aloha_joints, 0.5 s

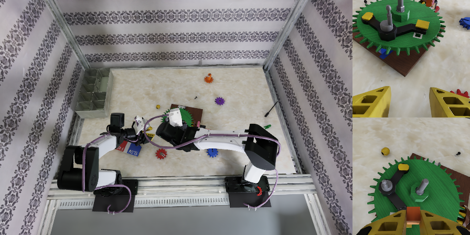R joints 69 98 65 -23 46 39, 263 23 144, 81 10 -58, 19 -98 10, 11. L joints -4 76 23 2 54 39, 244 144 84, 29 -84 -46, -93 -37 9, 36. Camera -177 22 957, 50 0 -87, -2 -100 -1
[-0.063, 1.321, 0.401, 0.032, 0.940, 0.676, 0.38, 1.197, 1.715, 1.138, -0.396, 0.798, 0.673, 0.12]

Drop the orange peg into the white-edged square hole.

[-0.063, 1.321, 0.401, 0.032, 0.940, 0.676, 0.38, 1.236, 1.793, 1.090, -0.176, 0.875, 0.733, 0.00]
